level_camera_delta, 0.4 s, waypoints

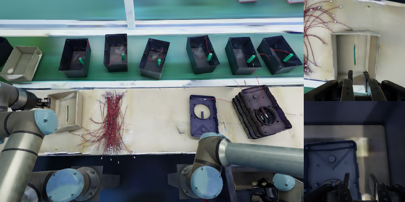R 635 1079 -70, -29 96 0, -1 0 100, 39. L -484 702 302, -4 97 26, -99 0 -16, 22. Camera 929, 2 90 43, 100 -2 0

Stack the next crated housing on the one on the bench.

R500516498500499500501 L499501500500500499499
